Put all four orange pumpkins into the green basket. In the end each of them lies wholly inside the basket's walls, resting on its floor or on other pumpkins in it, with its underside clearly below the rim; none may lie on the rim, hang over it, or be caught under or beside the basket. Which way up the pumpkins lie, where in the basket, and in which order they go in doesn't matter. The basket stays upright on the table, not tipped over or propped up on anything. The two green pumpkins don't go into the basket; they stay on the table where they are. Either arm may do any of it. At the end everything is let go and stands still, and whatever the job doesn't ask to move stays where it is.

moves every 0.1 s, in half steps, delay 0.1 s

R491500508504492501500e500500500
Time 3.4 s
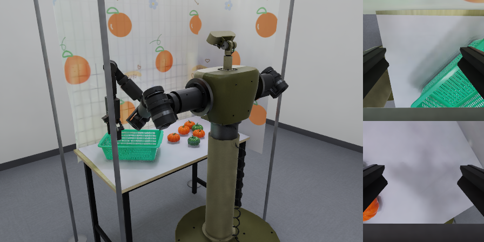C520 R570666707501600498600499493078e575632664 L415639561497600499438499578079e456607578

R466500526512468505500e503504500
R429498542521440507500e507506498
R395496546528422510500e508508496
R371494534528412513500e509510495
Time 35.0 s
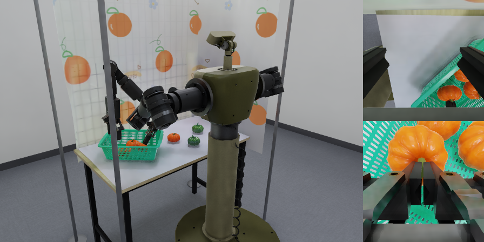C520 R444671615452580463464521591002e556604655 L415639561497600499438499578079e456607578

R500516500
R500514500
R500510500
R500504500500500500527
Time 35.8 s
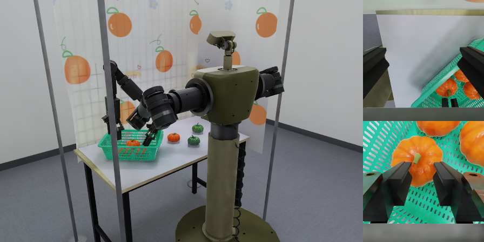C520 R444674615452580463464521591026e556605655 L415639561497600499438499578079e456607578

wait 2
R502488501
R502476501
R515448513
R527420524
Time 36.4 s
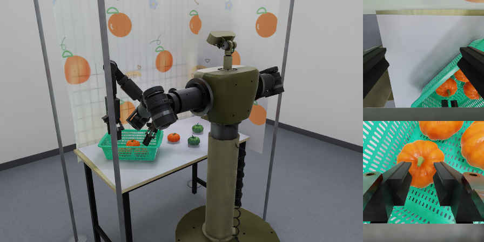C520 R446668615453580462464521591026e557603658 L415639561497600499438499578079e456607578

R541414544
R552418550
R532456534
R507490511
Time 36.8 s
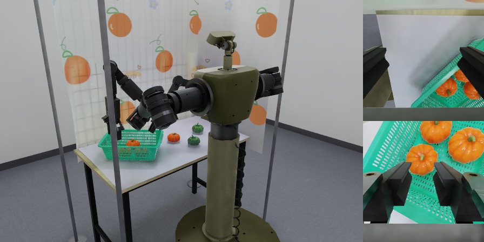C520 R454653624452580463464520591026e561601668 L415639561497600499438499578079e456607578

hold
hold
R506500499502498501500e504508501
R520502504504490501500e507520501
R537504515510484500500e510536498
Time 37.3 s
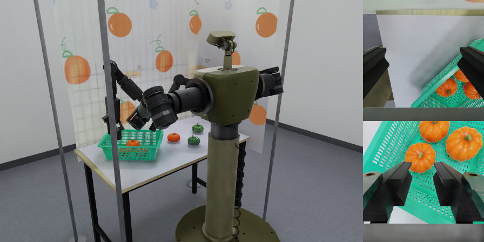C520 R456653623453580462460518590026e563603669 L415639561497600499438499578079e456607578

R549506535516482500500e517550496
R559510564518484500500e521560494
R572516592523490498500e526566493
R584526621522498495500e530568491
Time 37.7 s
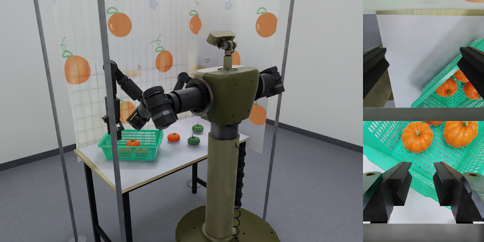C520 R468654636457585469449505586026e567614668 L415639561497600499438499578079e456607578

R595530630519504490500e532562490
R605540628516510484500e530556489
R604540609511512483500e529548490
R592536581507512485500e524536493
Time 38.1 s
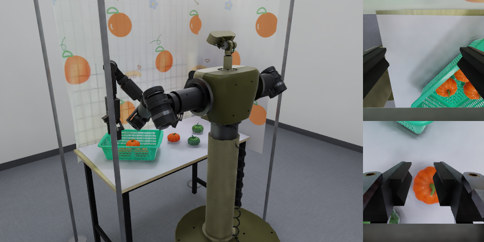C520 R490662664465592483454499589026e573625666 L415639561497600499438499578079e456607578

R559522548503510490500e515522494
R522510518501504496500e504506498
R503502503
hold
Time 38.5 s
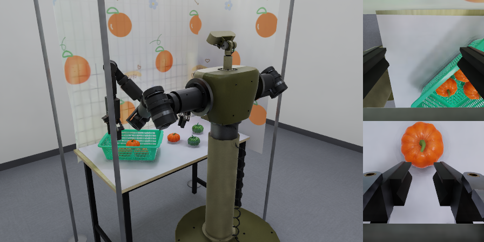C520 R498665670469594486458500591026e575629666 L415639561497600499438499578079e456607578

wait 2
R491504495
R482510490
R478510489
R485506493
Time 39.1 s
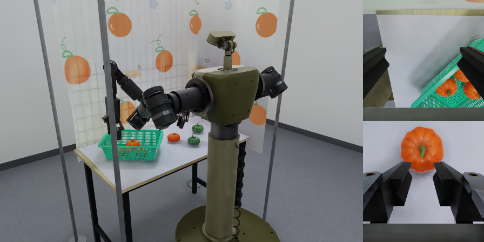C520 R495666669468594486458500591026e574629665 L415639561497600499438499578079e456607578

R487508494
R481512492
R480514489
R480514489
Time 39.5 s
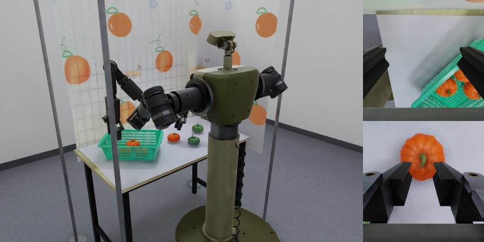C520 R491669667468594486458500591026e573628663 L415639561497600499438499578079e456607578

R480516489
R482516490e499494504
R491518495e505500509
R495520496
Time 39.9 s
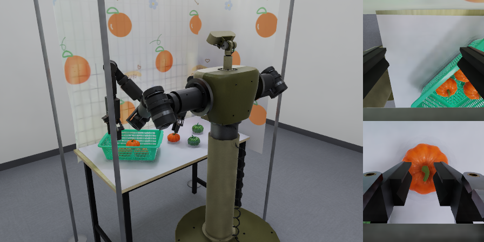C520 R487672664468594485457499590026e572628661 L415639561497600499438499578079e456607578

R499518502
R500514500
R500508500
hold
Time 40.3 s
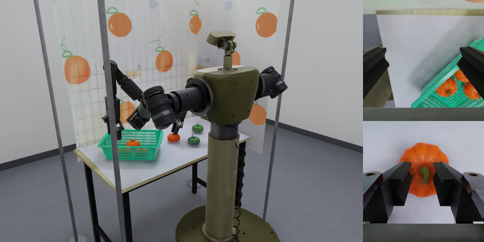C520 R487675664468594485458500591026e573629662 L415639561497600499438499578079e456607578

R502500501500500500473
R502500501500500500473e504496508
R500500500500500500484
hold
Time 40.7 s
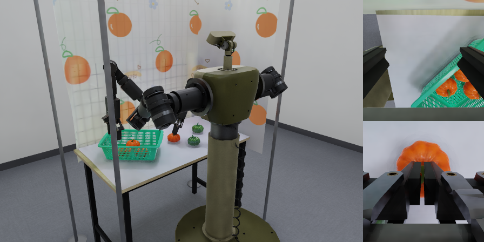C520 R487675664468594485458500591003e573629662 L415639561497600499438499578079e456607578

hold
hold
R500490500
R500478500
R495456496502500501497
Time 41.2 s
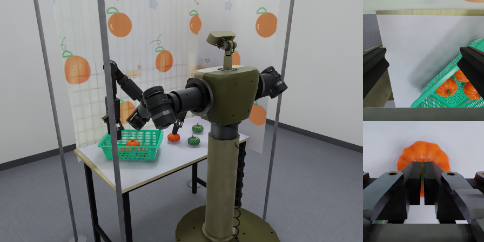C520 R487674665469594485457500590003e572628663 L415639561497600499438499578079e456607578

R492436494502502504497
R486420489503502505497
R480408483505500507497
R472406477504500508497e471450510
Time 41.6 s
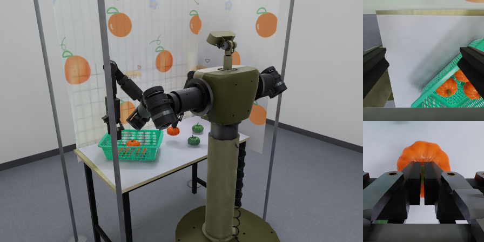C520 R485658663465593488459496591003e568621664 L415639561497600499438499578079e456607578

R470410473504500508497e471446510
R470420470504500508497
R470428470503500505497
R483460483
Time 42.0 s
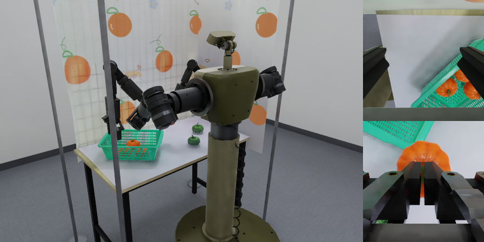C520 R478640657460591490460492591003e563613664 L415639561497600499438499578079e456607578

R495488496
hold
hold
hold
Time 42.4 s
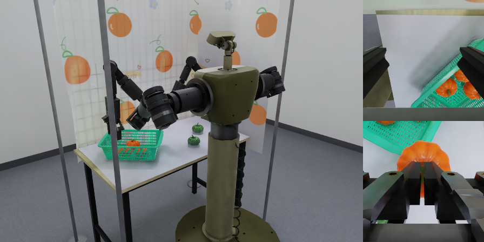C520 R477637655459591490459491591003e560609663 L415639561497600499438499578079e456607578

R492502494e502500501
R476502475499502502497e497492500
R456504453498504506497e494486498
R441512433498506506497e491478498
R437520422496508505497e488468498
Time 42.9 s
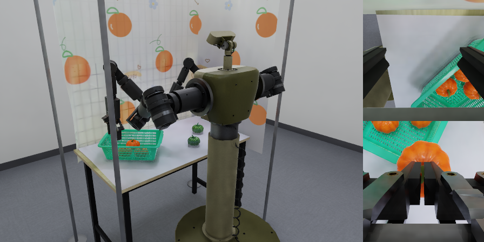C520 R469640647457590491463492593003e559606663 L415639561497600499438499578079e456607578

R439530424495512503497e488464498
R444540433495518503497e488462498
R451542449492520504497e490464500
R457542467493522502497e492464501
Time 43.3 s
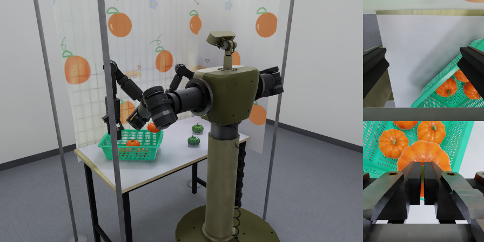C520 R457648632453588491476497597003e557599662 L415639561497600499438499578079e456607578

R464538484495522503497e493468499
R473528496496516505498e496476502
R484514500497510503498e497486500
R495506503e497494497
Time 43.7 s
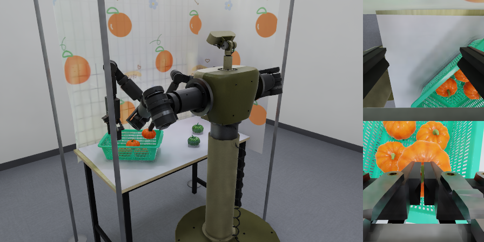C520 R451654630451587495489500599003e556594662 L415639561497600499438499578079e456607578

hold
hold
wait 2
R500512500
R500524500
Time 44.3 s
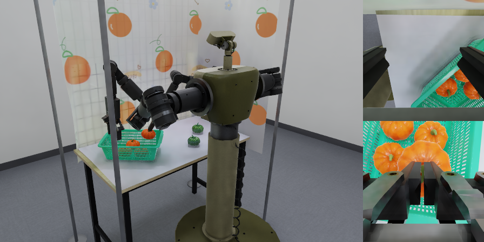C520 R450655630451587495489500599003e556594662 L415639561497600499438499578079e456607578

R500526500
R500528500
R500528500
R501518498
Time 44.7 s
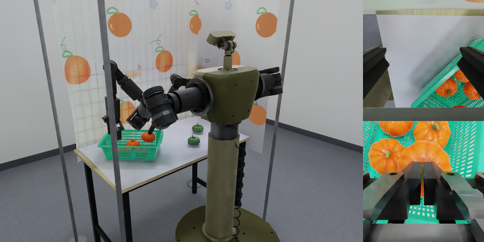C520 R450660630451587495489500599003e557597662 L415639561497600499438499578079e456607578

R500518500
R500526500
R500528500
R500528500
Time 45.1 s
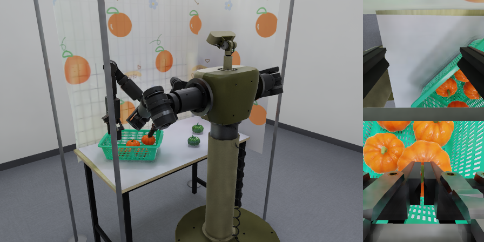C520 R450665630451587495489500599003e557600662 L415639561497600499438499578079e456607578

R500528500
R500518500
R501514498
R500516500
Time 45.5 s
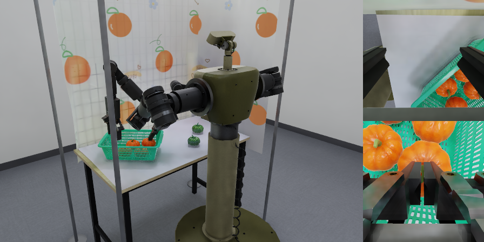C520 R450670630451587495489500599003e558602661 L415639561497600499438499578079e456607578

R500514500
R500508500
R500504500501498498526
R500502500501498498526
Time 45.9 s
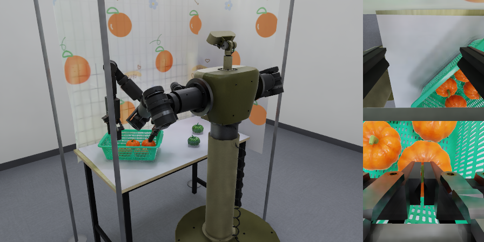C520 R450672630451587495489500599006e558603661 L415639561497600499438499578079e456607578

R500500500500500500522
R500500500500500500506
hold
hold
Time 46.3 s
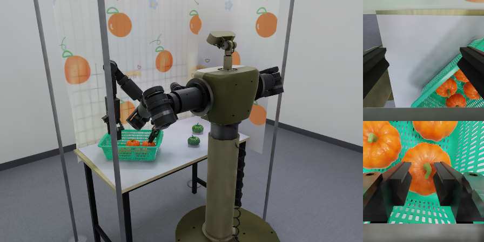C520 R450673630451587495489500599027e558603661 L415639561497600499438499578079e456607578

hold
R502488501
R502476501
R509454502
R516438503
R530422501499500502540
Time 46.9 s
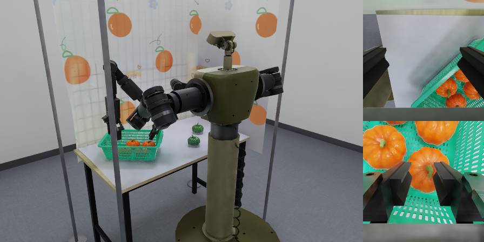C520 R452664629452587494488500599027e558599664 L415639561497600499438499578079e456607578

R545414506500500500540
R555416506500500500540
R562420510500500500521
R561432511500500500510
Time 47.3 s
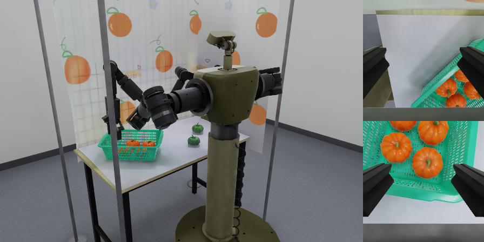C520 R464646630451587494488500599074e562592672 L415639561497600499438499578079e456607578

R556440510e524462540
R531468507e515472523
R506494505
hold
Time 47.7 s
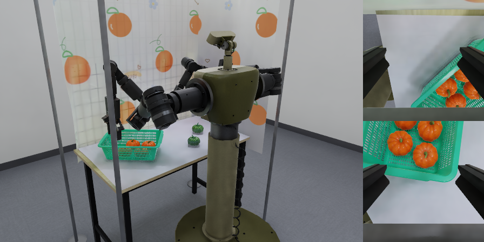C520 R471637632451587494489500599075e565587677 L415639561497600499438499578079e456607578

hold
hold
hold
hold
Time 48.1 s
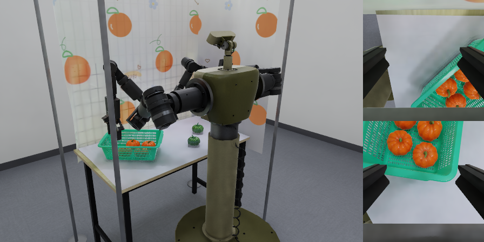C520 R471637632451587494489500599075e565587677 L415639561497600499438499578079e456607578

hold
hold
hold
hold
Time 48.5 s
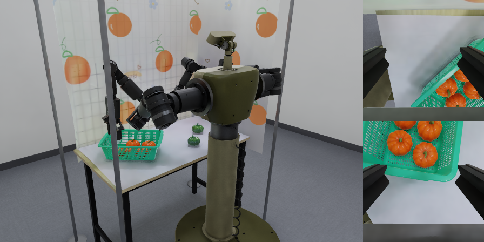C520 R471637632451587494489500599075e565587677 L415639561497600499438499578079e456607578

hold
hold
hold
hold
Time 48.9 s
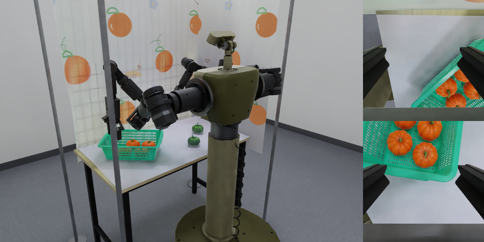C520 R471637632451587494489500599075e565587677 L415639561497600499438499578079e456607578

done
